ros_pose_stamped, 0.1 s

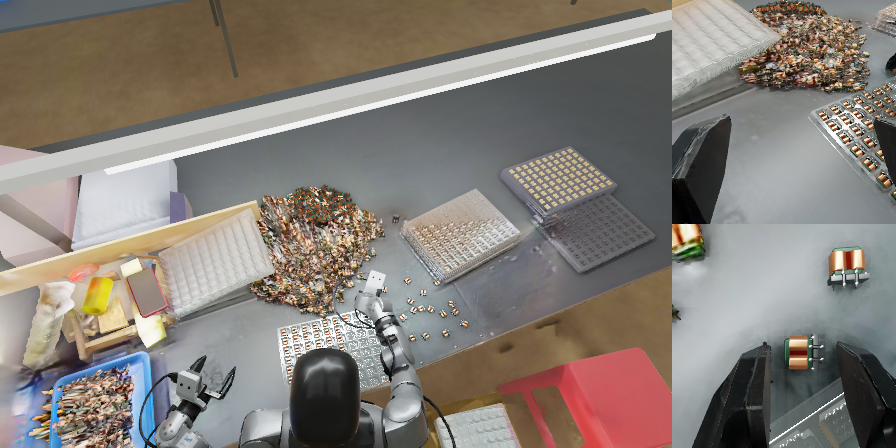R 401 -123 12, 45 -18 -87, -36 -93 1, 35. L 159 285 182, 90 -35 -25, -34 -94 9, 80. Camera -87 -10 1133, 57 0 -82, -1 -100 -1
right_pose: {position: {x: 0.4007, y: -0.1232, z: 0.0120}, orientation: {x: 0.951, y: -0.177, z: 0.248, w: 0.051}}
right_gripper: {position: 0.0349}
left_pose: {position: {x: 0.1587, y: 0.2846, z: 0.1817}, orientation: {x: 0.784, y: -0.108, z: 0.594, w: 0.141}}
left_gripper: {position: 0.0798}

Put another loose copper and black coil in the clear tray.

right_pose: {position: {x: 0.4010, y: -0.1229, z: 0.0121}, orientation: {x: 0.951, y: -0.177, z: 0.248, w: 0.051}}
right_gripper: {position: 0.0000}
